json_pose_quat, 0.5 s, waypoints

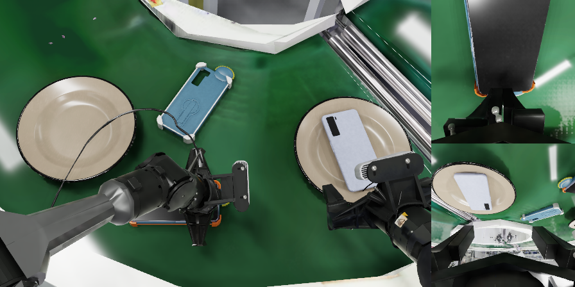R 280 -197 192, 62 26 -74, -40 92 -1, 83. L 266 31 48, 19 -27 -94, 97 17 15, 0. Camera 11 8 871, 41 3 -91, 14 -99 3
{"right": {"position": [0.280, -0.197, 0.192], "rotation": [0.355, -0.190, 0.913, 0.071], "gripper": 0.083}, "left": {"position": [0.266, 0.031, 0.048], "rotation": [0.164, 0.643, 0.747, -0.041], "gripper": 0.000}}

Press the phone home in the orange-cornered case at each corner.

{"right": {"rotation": [0.355, -0.189, 0.913, 0.071], "gripper": 0.084}, "left": {"position": [0.260, 0.035, 0.021], "rotation": [0.170, 0.649, 0.740, -0.040]}}
